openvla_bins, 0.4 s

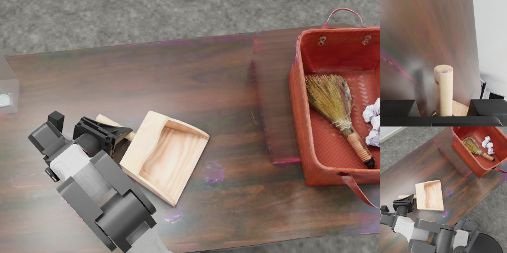R -151 21 1087, 41 -44 79, 28 -77 -58, 19. Camera 1050, 0 -39 -92

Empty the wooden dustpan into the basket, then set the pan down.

128 128 128 128 128 128 0
